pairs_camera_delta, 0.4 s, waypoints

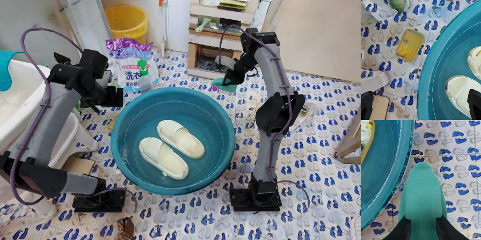R 194 -165 844, -41 37 83, 33 -79 52, 18. L -267 -67 723, -3 15 99, 100 -2 3, 90. Camera 855, 1 -57 -82

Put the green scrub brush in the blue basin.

R: position x=-97 y=+49 z=-41 rotation rx=-0.7 ry=+4.4 rz=+6.5 grip=-18 | L: position x=+0 y=+0 z=+0
